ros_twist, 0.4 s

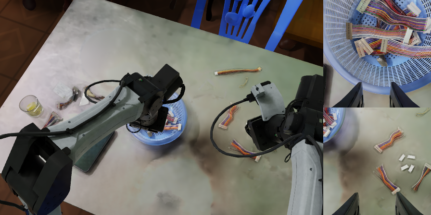R 263 -256 212, 39 21 -89, 43 -90 -2, 38. L 305 12 99, 15 3 -99, -20 -98 -6, 29. Camera 0 -42 872, 42 2 -91, 4 -100 0

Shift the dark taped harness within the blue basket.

right_twist: {linear: {x: 0.000, y: 0.000, z: 0.000}, angular: {x: 0.00, y: 0.00, z: 0.00}}
right_gripper: {position: 0.038}
left_twist: {linear: {x: -0.006, y: -0.006, z: -0.026}, angular: {x: 0.00, y: 0.00, z: -0.01}}
left_gripper: {position: 0.028}
